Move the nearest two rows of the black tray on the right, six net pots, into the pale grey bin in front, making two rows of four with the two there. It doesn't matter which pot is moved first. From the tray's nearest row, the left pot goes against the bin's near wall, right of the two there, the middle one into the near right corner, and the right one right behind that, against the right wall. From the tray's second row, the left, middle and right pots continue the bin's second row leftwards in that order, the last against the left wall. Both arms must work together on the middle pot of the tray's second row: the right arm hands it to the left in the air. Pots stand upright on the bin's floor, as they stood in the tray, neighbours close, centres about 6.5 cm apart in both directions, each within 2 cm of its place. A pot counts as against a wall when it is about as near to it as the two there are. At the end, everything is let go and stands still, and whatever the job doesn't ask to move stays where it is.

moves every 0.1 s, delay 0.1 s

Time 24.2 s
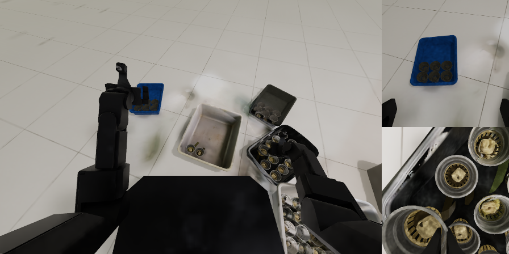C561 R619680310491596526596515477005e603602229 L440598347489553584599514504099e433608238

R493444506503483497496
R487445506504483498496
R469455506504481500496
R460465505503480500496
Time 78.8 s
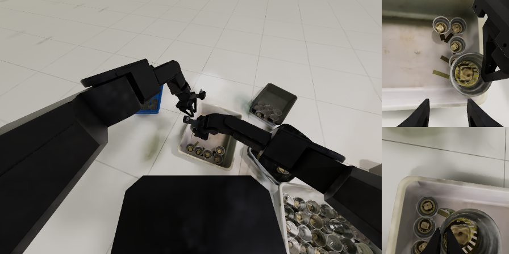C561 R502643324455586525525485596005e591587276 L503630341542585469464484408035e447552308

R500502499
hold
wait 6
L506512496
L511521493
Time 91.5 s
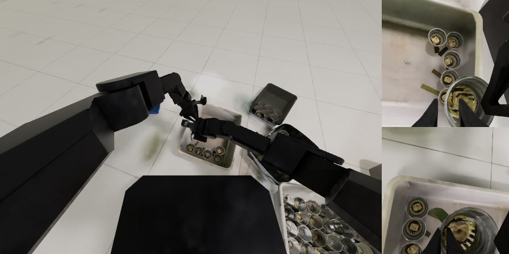C561 R501643324458583536524472593005e591589274 L508639336551578464474474407020e454556307

L497511498500500503500
L497510498
L497512496
L499510496
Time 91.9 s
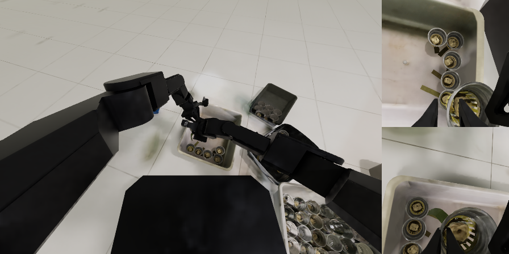C561 R501643324458583536524472593005e591589274 L509641336550579464474474407020e458556307

L498509495
L496511495
L496510495
L496510495
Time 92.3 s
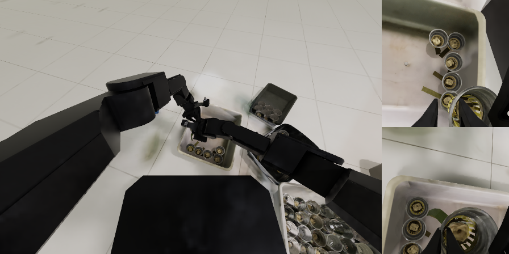C561 R501643324458583536524472593005e591589274 L510641336550579465474475407020e460556307

L497509495
L496509495
L496509495
L496508495
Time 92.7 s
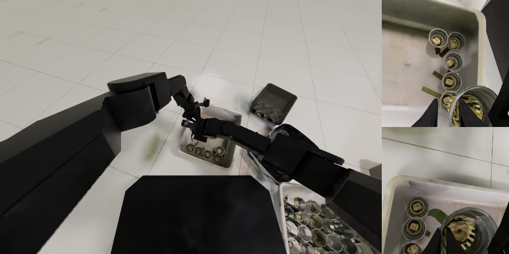C561 R502644324458583536524472593005e591589274 L510641336550579465474474407020e460556307

L496507496
L498504498
L498502500
hold
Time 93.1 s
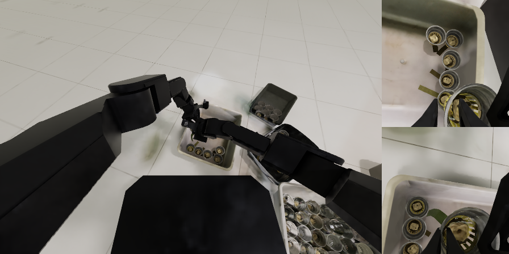C561 R502644324458583536524472593005e591589274 L509643334548580464475473407020e460557307

hold
hold
L500500500500499500480
L500500500500499500480
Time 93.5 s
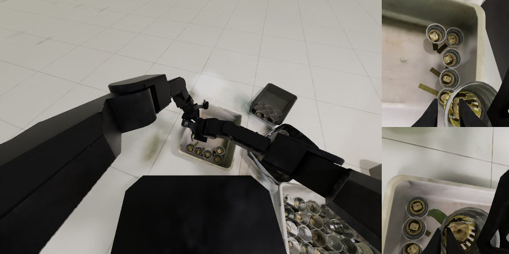C561 R502644324458583536525472593005e591589274 L509644334547580464475473407014e460557307

L503499500500500498492
R497499500 L502499500500500499493
R497499500 L500499501500500500493
R498500500 L500499501500500499493
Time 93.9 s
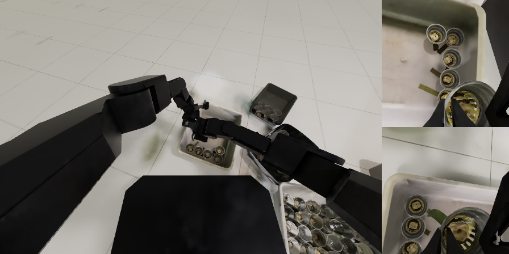C561 R502644325459584536525472593005e592588274 L510644334548580464475473407007e460557307

L501500501
hold
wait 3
R499500500500500500524
R499500500500500500524
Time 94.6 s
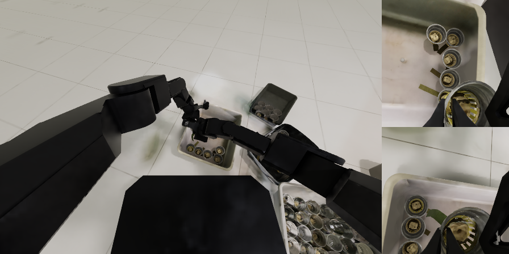C561 R502644325459583536525472593007e592588274 L510644334548580464475474407007e460557307

R499500500500500500518
L498502501
L498502501
L498501501
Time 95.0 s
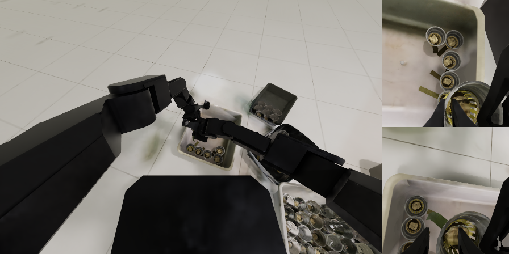C561 R502644325458583536525472593027e592588274 L510643334549579464474474407007e460557307

L498501501
R503493491500506500500 L498501501
R507484483500513500500 L498502501
R507479476500507502500 L498502501
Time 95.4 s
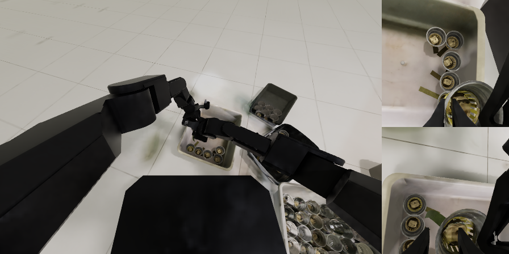C561 R503641324462584539531471591027e592589273 L511643334549579464474474407007e460557307

R511477479 L496503500
R528479490501501500507 L501511500501492502493
R534483490500501500507 L509516500501484501493e470528487
R540495488498508500500 L508519492499482497493e463537480
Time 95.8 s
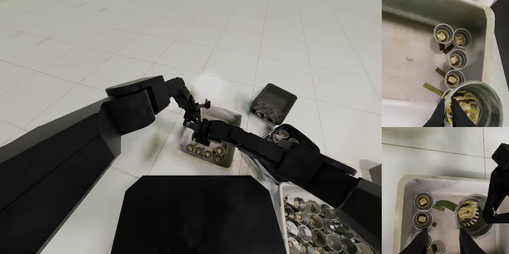C561 R506632316461582541534472590031e598590267 L512645337550582471484475404007e456560305

R541501488498513501500 L503520491500484499494
R541507487496516501500 L507512494501483497494
R541508489496518501500 L508508495502484497494
R539508492496519502500 L509507493501484497494
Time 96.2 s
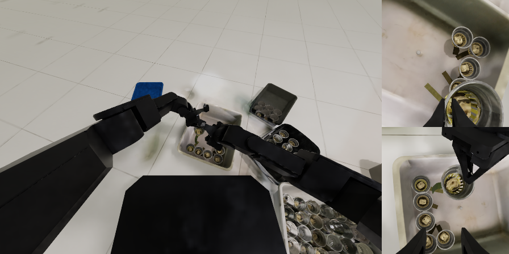C561 R520631313467583545551476583033e607589257 L513653336554583487511477403006e444573297

R537509491496519502500 L506509493501484498494
R536510492496519501500e508506467 L506509495502484497494
R535510492496519501500e506506469 L505509495501483498494
R533509493496520502500 L504509495501483499494
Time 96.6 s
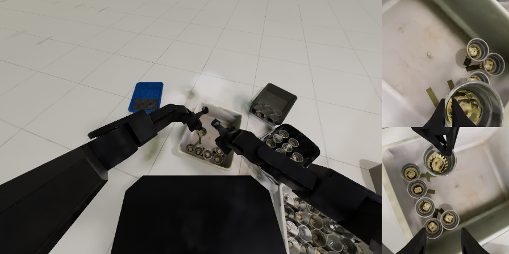C561 R533634310476584548572482567033e610591246 L514658337555583504537480409006e438582288

R530508493496519502500 L505509494501483498494
R530508494496519502500 L504510495501483498494
R527509493496519502500 L502511495502483499494
R526508493496519502500 L503511496502484500494
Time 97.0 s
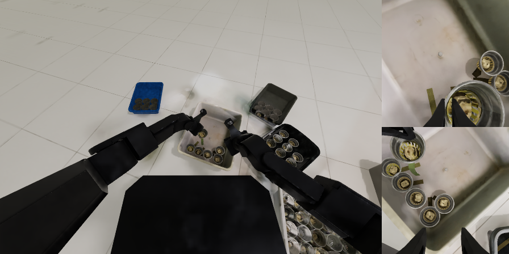C561 R545636309488586549589487544033e611593237 L514663337551583521561482423006e437590280

R522507493496518503500 L508510494501484498494
R519507494496518503500 L508512496502483498494e515521476
R519508494496519503500 L515513494502484498494e522521477
R520508494496519503500 L519518492500486497494
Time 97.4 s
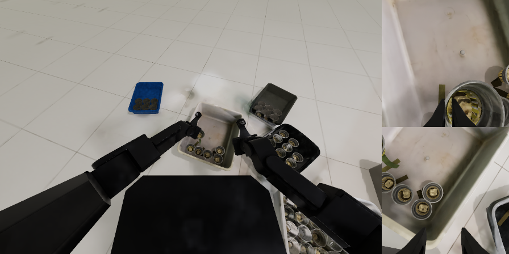C561 R555638307498588547598492519033e610595231 L510669338541583537580486442006e439596272

R521510493496519503500 L514524495500490498494
R521510494496519503500e488510484 L504532497499494500494
R518511493495517502500 L499535495498498501494
R514510494497513502500 L498529495
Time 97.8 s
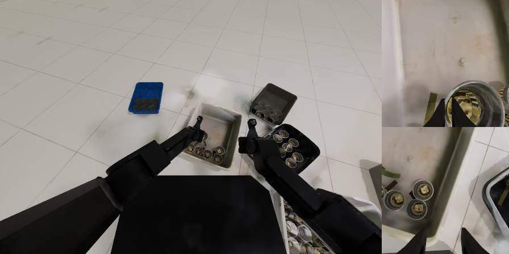C561 R561639306504590544600497497033e607597226 L514676337539581544586484452006e446600269

R515510495497512501500 L501514499
R518510493496514501500 L506500504
R514510494496512501500 L509495505
R509509495497507501500 L510496503
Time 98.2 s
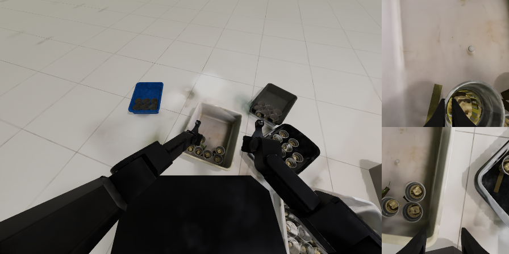C561 R567640305509591540598499479033e604599224 L511684335537583542587485453006e449599269

R508509495497507501500 L509497502
R509509494497508500500 L509497502
R508510494497508501500 L507497502
R509509494497508501500 L503499502
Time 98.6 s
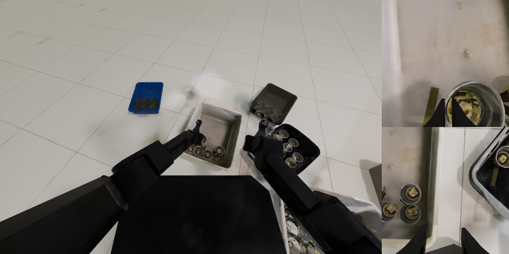C561 R570641304512592537595500468033e602600224 L513683336538582542587484453006e450599270

R511509494497508501500e502500501 L500500501
R508509494497506500500e503499502
R508506497498503498500
R506505499
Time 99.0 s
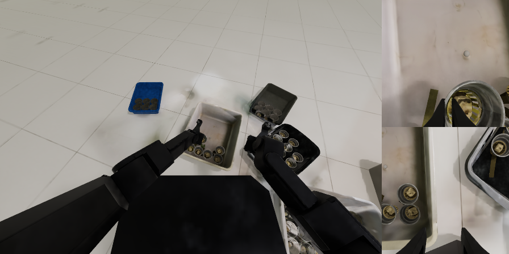C561 R572643303513593534591502459033e602600223 L513683336538582542587484453006e451599270

R505505499
R505505499
R506504499
R504503499
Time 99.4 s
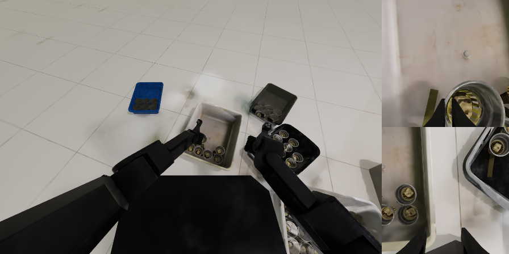C561 R572643302514593533591501459033e602600223 L513683336538582542587484453006e451599270

R503502499
R503502500
R502501500
hold
hold
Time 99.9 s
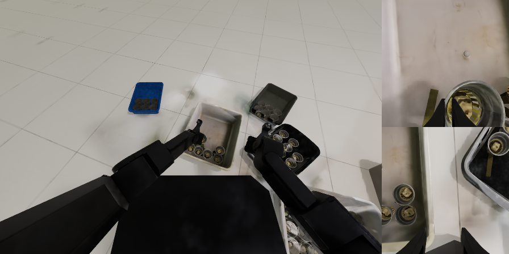C561 R573644302514594532591500458033e602600223 L513683336538582542587484453006e451599270

hold
R509502498500507501500 L504515499
R516503497499514501500 L508530499500501501494
R512504498499511501500 L505530495498500503494
R510505499501512501500 L498529492497499504494
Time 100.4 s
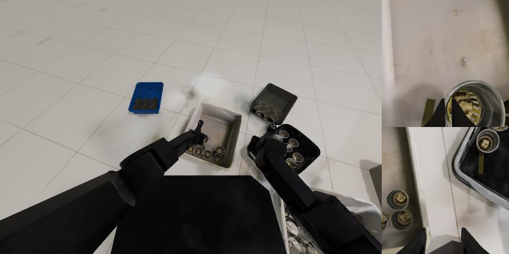C561 R578644301518594530586499449033e602600223 L517687338540580544586484452006e458597274

R511507496502518502500 L493524493498500502494
R504506498501512502500 L488525494496499505494
R503508496500512503500e496512504 L490520495497499504494e511503506
R502507499501508502500e501512505 L493519494
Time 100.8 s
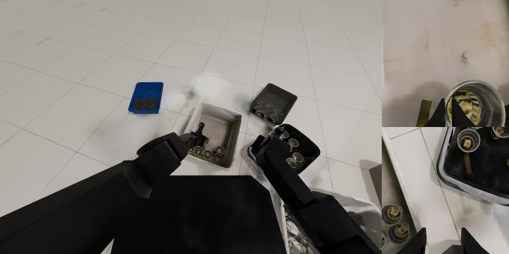C561 R584644300524593527574500433033e599602223 L517693337539581543586485451006e469591280

R505507501502509501500 L495518495
R506504504503508500500 L499515497
R508506504502511501500 L499515496
R513506502503516501500 L498514496
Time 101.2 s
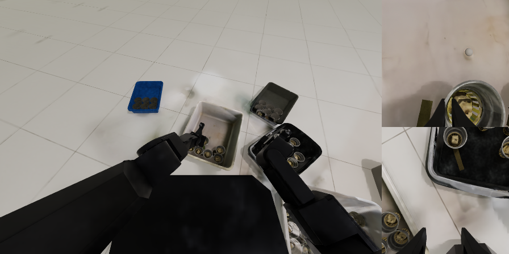C560 R588641297527593524565500424033e600600222 L519691336539582543586485451006e471589279

R517508502503519501500e477519498 L497512496499499500518
R515509499502520501500e468519496 L496509496499499500518
R508512496502521504500 L490497489498499502515e455528472
R512510498502520503500 L491481486e431538457
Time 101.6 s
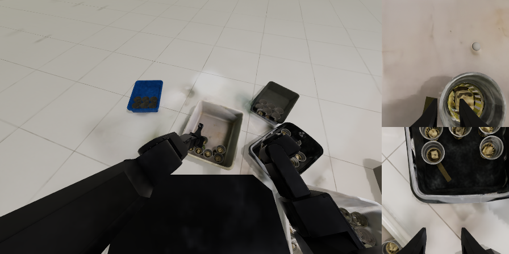C560 R597640291535592519542502409033e593602216 L517691330537583542586486451021e469589274

R517506500503520502500e468513505 L491466484502501496500e424536453
R515507500503520502500e462514506 L484460484502500497500e432526458
R507512496502522505500 L490452490503500496500
R511510497501520503500 L499449493503501495500
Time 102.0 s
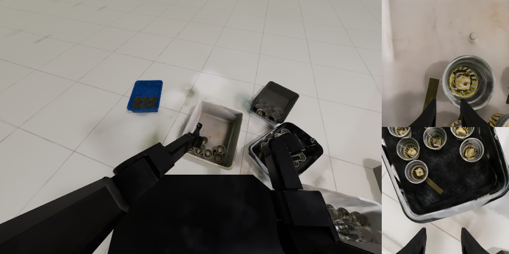C560 R605642289539591511515506401033e583606217 L513682326535584540587487452023e450598263

R518508499502520501500e467509516 L497455494503501496500
R515510498503520502500e459510518 L488464493
R505517496503522506500 L480470492
R510516497502520504500 L475473492
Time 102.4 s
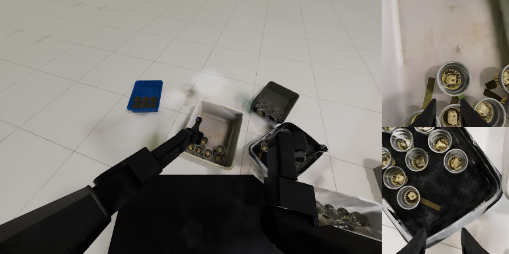C560 R615644287543590502487509401033e574608224 L511665324539582542586485451023e438599256

R516514497502520502500e467502529 L474473493500500499540
R511517497503520503500e462501533 L473474493500500499540
R501525496503521506500 L471476494500499499540
R505526496503520505500 L469478494499499499540
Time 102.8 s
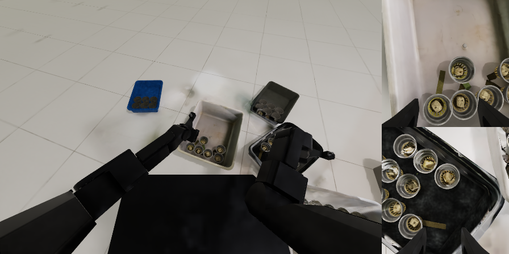C560 R624648285544590492459512409033e565608234 L502653323538582542585486450062e427597253

R509527495503520504500 L467481494499499499532
R505530497503520505500 L466482495500499499515e472494484
R499536497502519505500e486487540 L465484494e473493483
R499539497503519505500e493487537 L466484494
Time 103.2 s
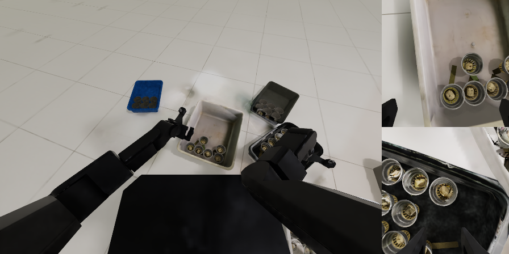C560 R633656282542589483436516425033e560605247 L491644323538582543586486451098e417594250

R494542499504518506500 L465483495
R498541496502516505500 L464482496
R502524497502510503500 L476491495
R500520499501503503500 L479493495
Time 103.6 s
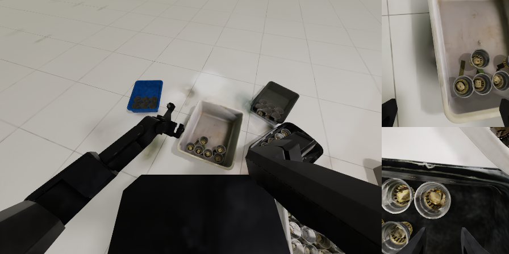C560 R634670280534591477420515442033e560601257 L479637324538581544586486451098e407590246

R499523502 L481493493
R497526499501500503500 L476491495
R498517497 L481496495
R498508497 L487498494
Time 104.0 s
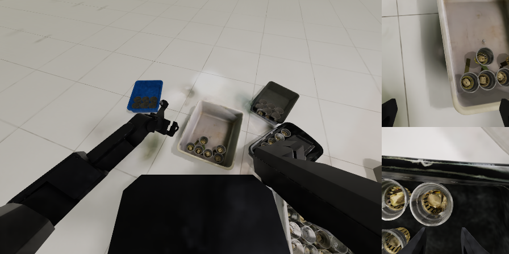C560 R635677281534592478420516442033e565600258 L473632324538581544586486451098e402587245

R497505497 L488498493
R497504497 L484498494
R497504497 L484499495
R497504497 L488500494
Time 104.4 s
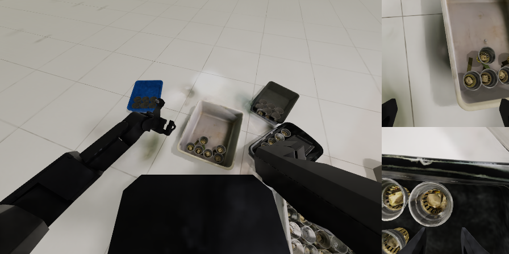C560 R635678281533592478420515442033e565600258 L470630324539581544586486451098e400585244

R498503497 L489500494
R498503497 L488500494
R499503497 L488500494
R499502498 L491501494
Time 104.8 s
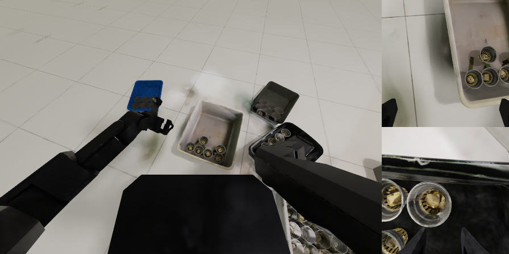C560 R635678281533592478419515443033e565600258 L467629324539581544586485451098e398584244

L493503494
L495504494
L495504494
L495504494
L495504494
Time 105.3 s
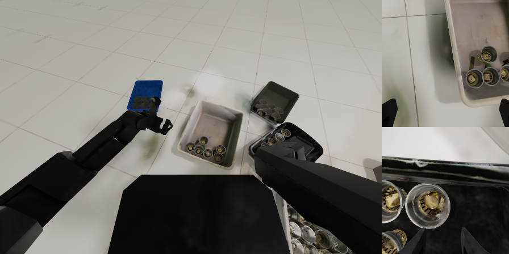C560 R635678280533592478419515443033e565600257 L467628323539581544586485451098e397583243

L495503496
L498501498
hold
hold
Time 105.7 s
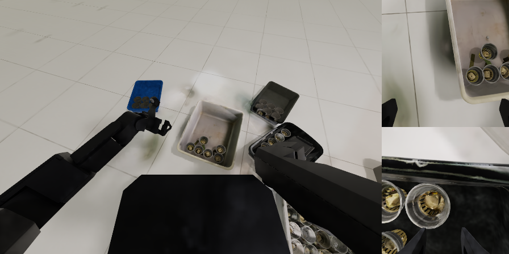C560 R635678280533592478419515443033e565600257 L466629322538582543586485451098e397583242

hold
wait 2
R503513496
R507525491500501500500
R506530486
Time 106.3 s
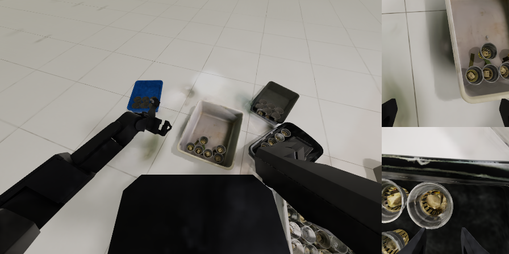C560 R635681281534592479419517443033e567600257 L466629322539582543586485451098e397583242

R510525487
R508519494
R504516497
R501512497
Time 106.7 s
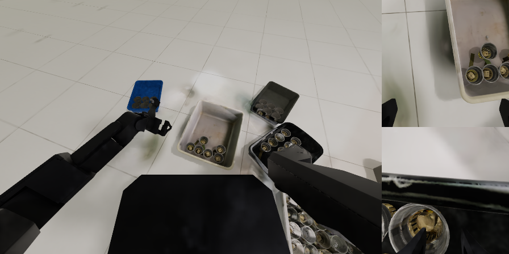C560 R639690277533592478419516444033e575600253 L466629322539582543586485451098e397583242

R501509497
R502504498500500500467
R503501499500500500467
R505500499500500499481
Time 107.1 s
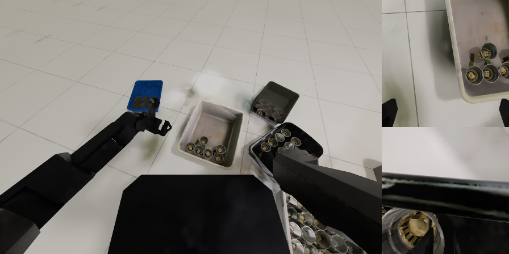C560 R638692276532592478419515443013e578600252 L466629322539582543586485451098e397583242

R504500499500500499494
R504500498499500500494
R504500498499500500494
R504478499
